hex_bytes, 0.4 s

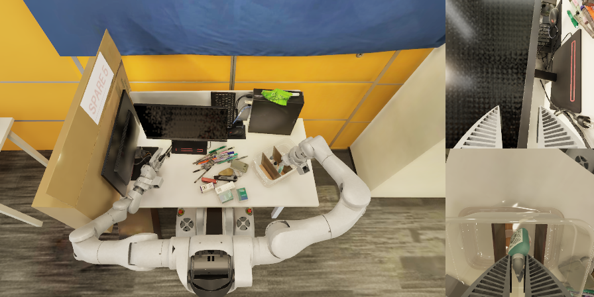R 348 1315 648, -13 96 26, -86 3 -51, 19. L -332 1325 714, 37 7 93, 14 98 -13, 53. Camera 1473, 1 87 49, 100 -1 0

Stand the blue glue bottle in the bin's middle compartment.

87180597B800800800E018008008008008008008DD
